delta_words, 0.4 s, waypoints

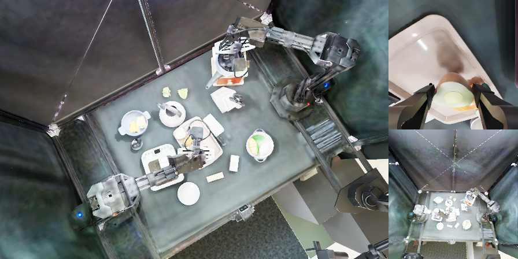R 158 939 495, 3 100 0, 99 -3 12, 24. L 5 1082 114, -2 95 30, -100 -3 0, 46. Camera 1127, 0 98 19, 100 0 0

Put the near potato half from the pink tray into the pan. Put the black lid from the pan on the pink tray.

R right 57 up 41 near 151 tipaway 1 ccw 14 tipleft 1 close 24 L right 47 up 110 away 140 tipaway 20 cw 16 tipright 9 close 46
